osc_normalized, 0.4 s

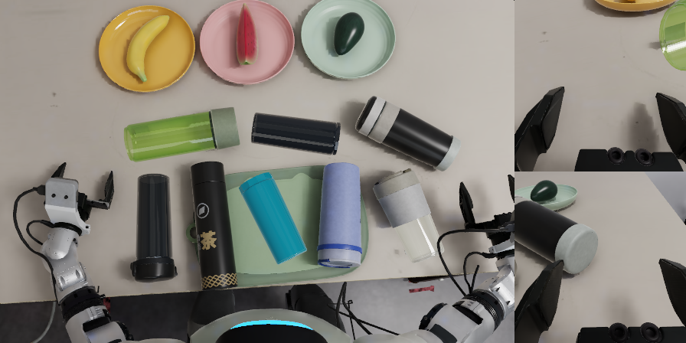R 290 -399 75, 99 14 -9, 15 -99 2, 82. L 332 337 29, 94 -10 -33, -16 -97 -17, 82. Camera 76 16 939, 27 0 -96, -1 -100 0

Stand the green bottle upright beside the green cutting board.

[0.309, 0.443, 0.185, -0.305, 0.258, 0.572, -1.00, 0.063, -0.156, 0.230, 0.329, 0.300, -0.555, -1.00]
